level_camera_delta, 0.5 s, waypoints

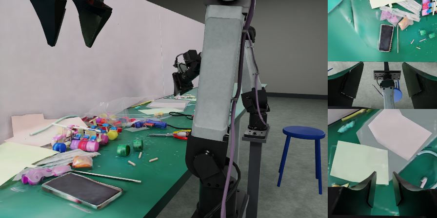R 75 178 1420, -48 52 71, 82 0 57, 36. L -170 -38 501, -44 88 21, 42 -1 91, 87. Camera 275, 0 18 98, 100 0 0

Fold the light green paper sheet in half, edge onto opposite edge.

R505578521500502501501
